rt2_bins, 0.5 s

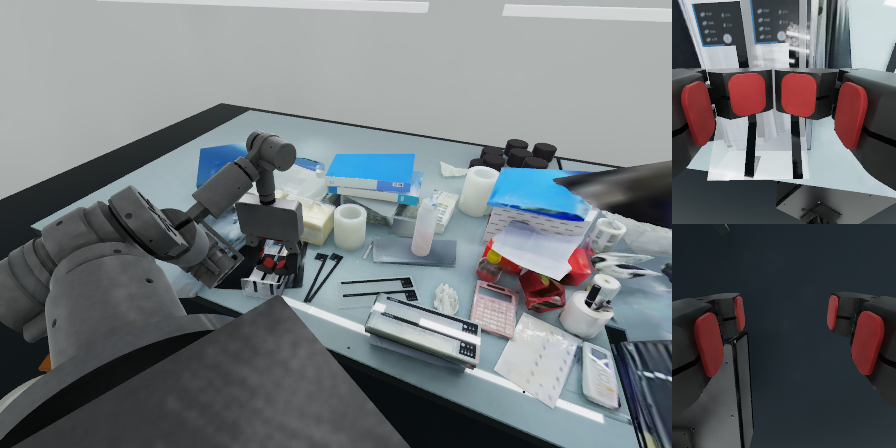R 368 -414 -127, 17 0 -99, 1 -100 0, 106. L 422 716 5, 0 1 -100, 57 -82 -1, 0. Base. Head 50 39. Camera 116 47 768, 50 61 -61, 78 -63 0

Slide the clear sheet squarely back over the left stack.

0 128 128 128 128 128 128 0 133 131 128 128 128 128 255 128 128 128 128 128
